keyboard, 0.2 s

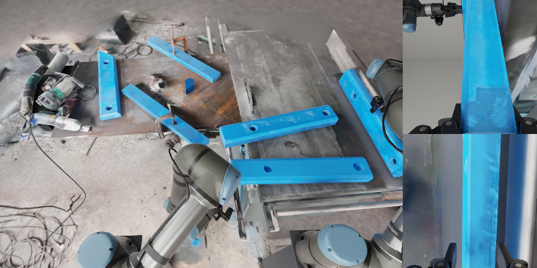R 845 882 721, -3 100 -1, 100 3 8, 48. L 142 964 413, 69 0 73, 1 100 0, 50. Camera 995, -1 83 56, 100 1 0

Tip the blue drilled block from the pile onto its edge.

R> a1 r10 q1 x1 L> x40
